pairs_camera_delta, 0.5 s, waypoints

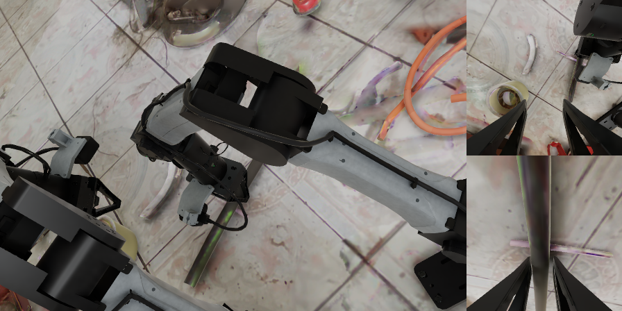R 7 73 889, 48 50 72, -72 -24 65, 34. L -226 79 808, 57 20 80, 81 2 -59, 55. Camera 702, -49 -48 -73

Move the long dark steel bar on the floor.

R: position x=-18 y=-18 z=-30 rotation rx=+0.0 ry=+0.0 rz=+0.2 grip=-27 | L: position x=+0 y=+0 z=+0 rotation rx=-0.1 ry=+0.1 rz=+0.0 grip=-1
